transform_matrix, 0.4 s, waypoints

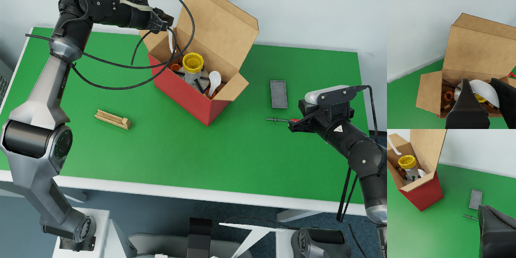R 296 -243 252, 77 27 -58, 32 -95 0, 0. L 483 106 308, 53 -57 -63, -58 -78 22, 34. Camera -30 1 861, 38 2 -93, 7 -100 0
right matrix: 0.549 0.324 0.770 0.296 0.185 -0.946 0.266 -0.243 0.815 -0.004 -0.580 0.252; gripper: 0.000
left matrix: 0.618 -0.583 0.527 0.483 -0.255 -0.783 -0.568 0.106 0.743 0.217 -0.633 0.308; gripper: 0.034

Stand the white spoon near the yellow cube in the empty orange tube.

right matrix: 0.550 0.323 0.770 0.295 0.185 -0.946 0.265 -0.243 0.815 -0.004 -0.580 0.254
left matrix: 0.676 -0.572 0.464 0.504 -0.322 -0.796 -0.512 0.093 0.663 0.197 -0.723 0.247; gripper: 0.000
